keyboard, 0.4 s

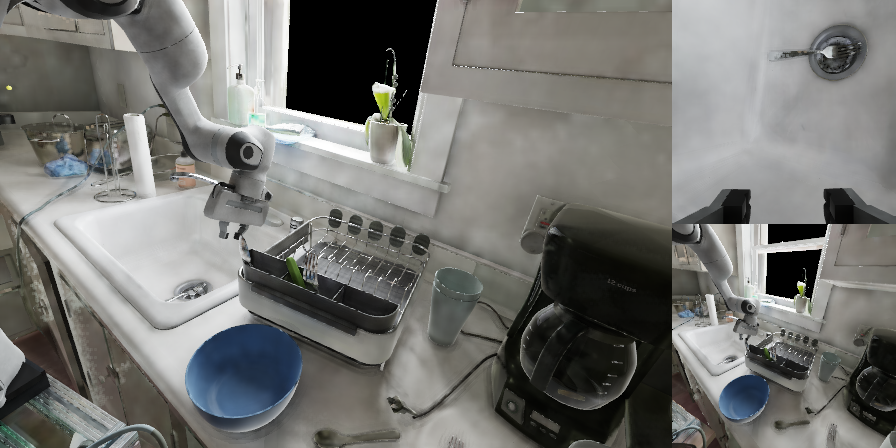R -229 422 765, -20 90 -39, 45 43 78, 40. Camera 483, 5 42 90, 99 -11 0

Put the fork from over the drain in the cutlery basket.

> a46 f56 w36 i9 q24 j6 z2
